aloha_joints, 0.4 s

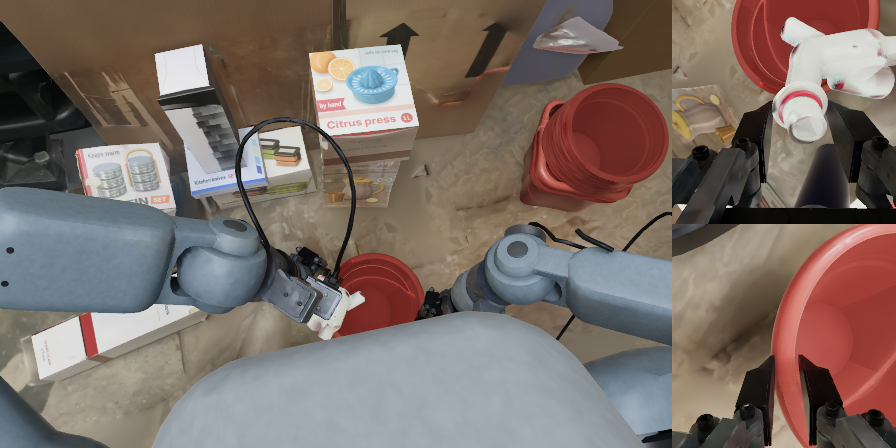R joints -55 20 -29 122 -38 11 -49, 163 -166 173, -8 37 -93, 54 80 27, 16. L joints 136 58 -75 -131 -34 29 19, 245 -3 326, 2 -36 -93, -72 64 -27, 34. Camera 95 7 1180, 27 -6 -96, -21 -98 0
[2.369, 1.004, -1.316, -2.293, -0.592, 0.513, 0.324, 0.33, -0.968, 0.341, -0.506, 2.129, -0.663, 0.185, -0.847, 0.16]

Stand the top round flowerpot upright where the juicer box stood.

[2.342, 1.086, -1.331, -2.268, -0.616, 0.499, 0.340, 0.00, -0.971, 0.354, -0.511, 2.121, -0.667, 0.184, -0.850, 0.36]
